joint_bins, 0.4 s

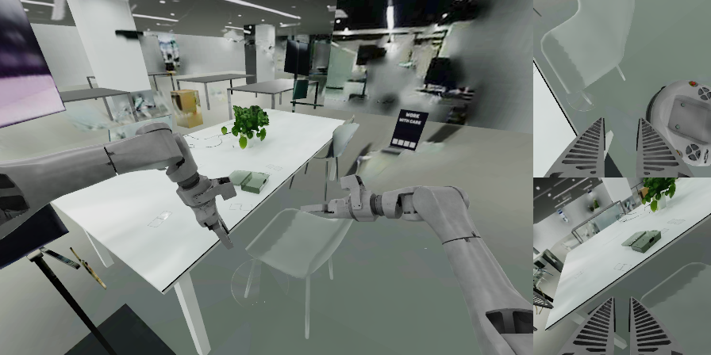R joints -30 -25 1 -98 30 -69 36, 656 -125 183, 56 67 -50, 49 -74 -45, 23. L joints -25 54 77 -104 -29 65 -56, 548 148 154, 10 -29 -95, -94 -34 1, 55. Base. Camera 45 24 670, 86 -1 -50, -1 -100 0

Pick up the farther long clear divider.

128 128 128 128 128 128 128 51 128 128 128 128 128 128 128 117 144 129 128
